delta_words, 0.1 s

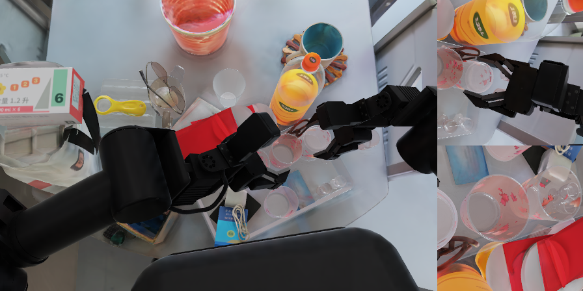R 218 821 210, -49 86 -10, -18 1 98, 61. L 101 706 155, 67 66 34, 52 -8 -85, 83. Camera 898, 0 97 23, 100 0 0

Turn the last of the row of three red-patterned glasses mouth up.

R up 7 away 1 close 13 L left 5 up 13 near 4 ccw 1 tipright 3 open 5
